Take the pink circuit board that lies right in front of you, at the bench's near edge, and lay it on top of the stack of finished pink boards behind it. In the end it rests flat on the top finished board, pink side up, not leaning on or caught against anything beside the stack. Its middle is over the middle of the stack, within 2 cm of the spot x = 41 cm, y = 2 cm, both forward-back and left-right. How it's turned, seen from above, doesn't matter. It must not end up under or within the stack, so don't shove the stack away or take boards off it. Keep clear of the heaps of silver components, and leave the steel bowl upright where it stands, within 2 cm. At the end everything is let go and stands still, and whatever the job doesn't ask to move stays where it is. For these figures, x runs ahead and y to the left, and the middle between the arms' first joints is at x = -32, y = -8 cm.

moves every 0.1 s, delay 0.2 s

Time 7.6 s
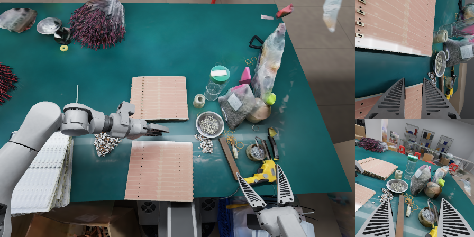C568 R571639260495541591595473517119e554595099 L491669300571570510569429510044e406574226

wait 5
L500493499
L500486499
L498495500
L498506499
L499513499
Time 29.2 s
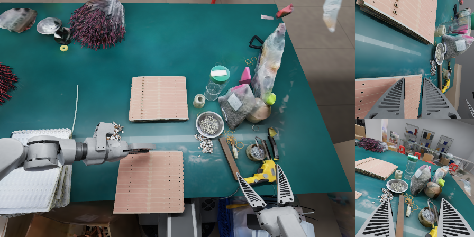C568 R571639260495541591595473517119e554595099 L477664280573566517565425513045e388563204

L478502469502495494500
L485502480501495497500
L494502491501496500500e498515470
L491514468499494498500e498517454
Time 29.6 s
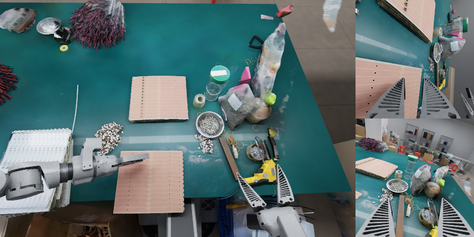C568 R571639260495541591595473517119e554595099 L471661273576560525559420512045e384560191

L485519450499492496500e497511441
L478516441500490494500e493529414
L478513445500491494500e493531417
L464514437500487493500e494538395
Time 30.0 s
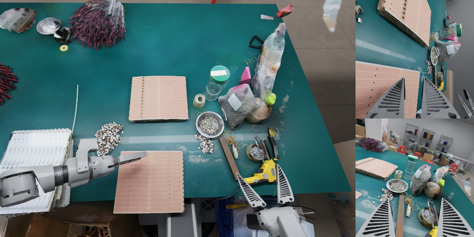C568 R571639260495541591595473517119e554595099 L472659272577557530557418510045e383565182

L458514444498487495500e495531405
L448515439498485495500e499528394
L451518448497487497500e501517415
L458519446497488496500e506513421
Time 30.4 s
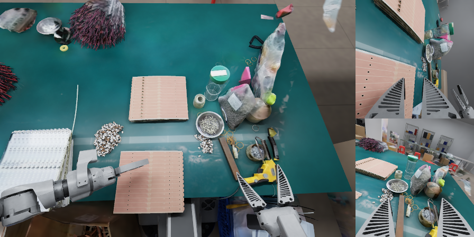C568 R571639260495541591595473517119e554595099 L471658265579550536551414508045e383573168

L484516460496494496500
L492505470499495495506
L486499471503494494506
L484502464502493493500
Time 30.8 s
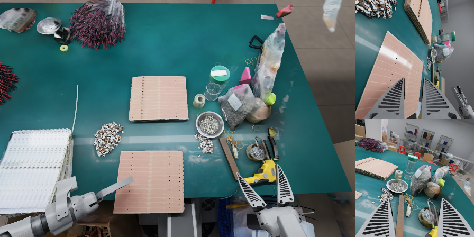C568 R571639260495541591595473517119e554595099 L458662249575547546546412515046e386579141

L490501477501495495500
L490501477501495495500
L485499472503494495500
L482500467503492494500
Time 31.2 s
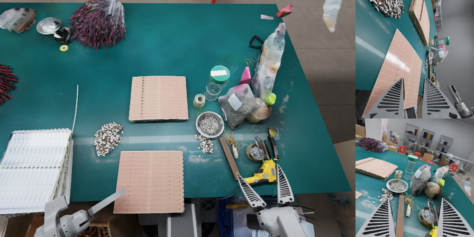C568 R571639260495541591595473517119e554595099 L453663239575540553539409515049e391580128

L489500479502494496500
L487501480502494496500
L483499474503493495500
L479501469503492494500
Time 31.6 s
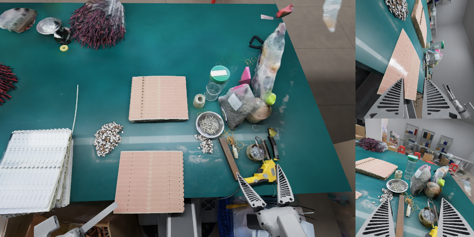C568 R571639260495541591595473517119e554595099 L448662228572532561531406513049e397579116

L486502480502495497500
L488508481503492495500
L486511475505489492500
L489522481505487491500
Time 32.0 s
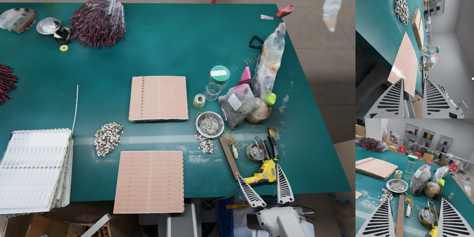C568 R571639260495541591595473517119e554595099 L443662220569525568524404512049e401579111

L495525493506487491500e522535496
L496518500505490494500e517530500
L497514503504493495496
L499514501504494495500
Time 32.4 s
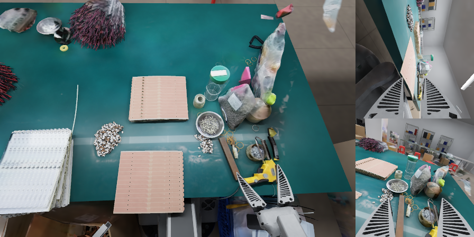C568 R571639260495541591595473517119e554595099 L441670213559512580511401507049e409588108

L499512501503494496500
L500510502502495497500
L501508501502497498500
L500506500502497498500
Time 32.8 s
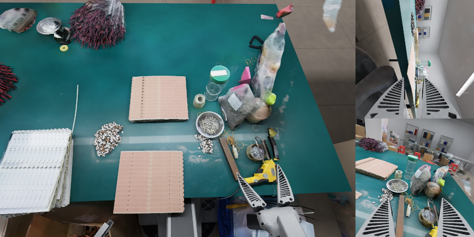C568 R571639260495541591595473517119e554595099 L441676213553505585504400504045e413596109

L500505500502497498500
L501505500e499506506
L500505500501498498500e497505506
L498504501502498498500
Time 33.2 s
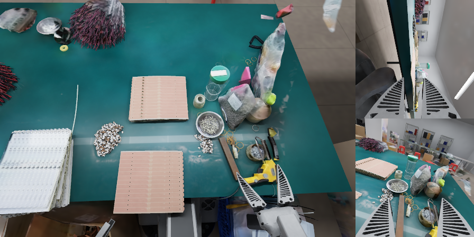C568 R571639260495541591595473517119e554595099 L441679213549502587501400502045e415600111

L499503501
hold
hold
hold
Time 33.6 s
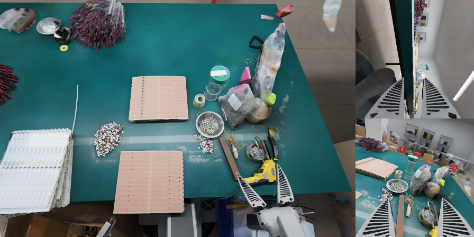C568 R571639260495541591595473517119e554595099 L441680213548500588500400500045e414601113

hold
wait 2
L505500508500499500494
L510500517500499500494
L514498526500500500488
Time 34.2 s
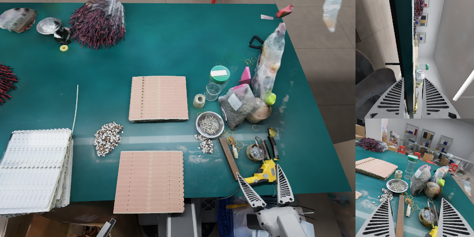C568 R571639260495541591595473517119e554595099 L441680214548500588500400500044e414602113

L517497531500500500491
L514497525500500499488
L510498517500500499492
L505499509500500499475
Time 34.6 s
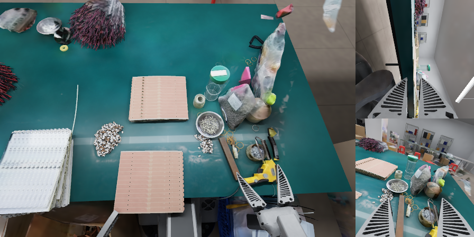C568 R571639260495541591595473517119e554595099 L447680224547501588501400500025e416604113

L502498503500500499479
hold
hold
hold
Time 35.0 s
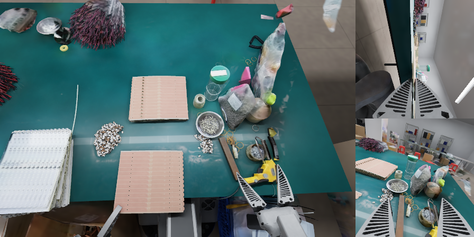C568 R571639260495541591595473517119e554595099 L448680227547500588500400500005e417605113

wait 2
L500495500
L500490500
L500479501
L500469502
L501461504
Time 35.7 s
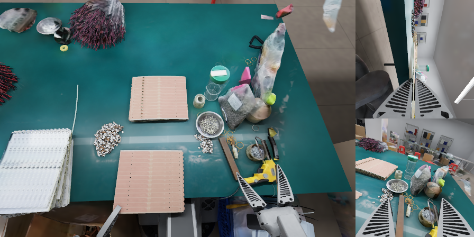C568 R571639260495541591595473517119e554595099 L448675227547500588500400500003e417602111

L501456506
L502464505
L503475502
L501487501e496491498
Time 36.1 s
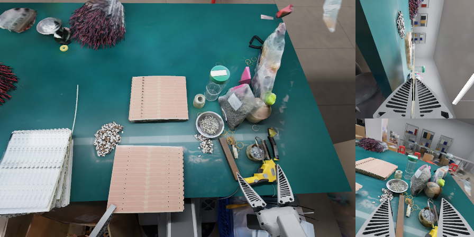C568 R571639260495541591595473517119e554595099 L447662230547501588500400501003e417595105

L500494500e496496501
hold
L499498501
L499498502
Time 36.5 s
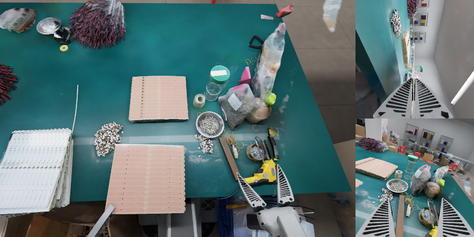C568 R571639260495541591595473517119e554595099 L448657230548501588500400501003e416591103

L499498502
L499498501
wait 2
L502498508
L504498516500498500498
L508498526500497500498
L509496533500496499498
L508495535500497499498
